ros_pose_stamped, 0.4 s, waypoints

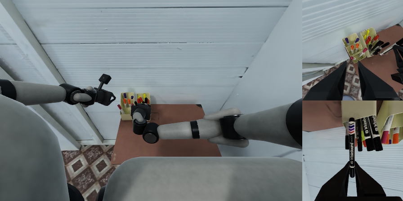R 498 94 185, 91 -22 -36, 25 97 4, 14. L 518 278 227, 64 -31 -71, -43 -90 0, 29. Base. Camera 63 58 671, 70 0 -72, 0 -100 0
right_pose: {position: {x: 0.4985, y: 0.0936, z: 0.1845}, orientation: {x: 0.116, y: 0.817, z: -0.055, w: 0.562}}
right_gripper: {position: 0.0136}
left_pose: {position: {x: 0.5180, y: 0.2775, z: 0.2271}, orientation: {x: 0.901, y: -0.205, z: 0.372, w: 0.086}}
left_gripper: {position: 0.0288}
base: {forward: 0.0000, left: 0.0000, turn_left: 0.000}

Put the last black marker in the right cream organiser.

right_pose: {position: {x: 0.5075, y: 0.0975, z: 0.1878}, orientation: {x: 0.107, y: 0.767, z: -0.074, w: 0.628}}
right_gripper: {position: 0.0000}
left_pose: {position: {x: 0.5180, y: 0.2776, z: 0.2272}, orientation: {x: 0.901, y: -0.205, z: 0.372, w: 0.087}}
left_gripper: {position: 0.0298}
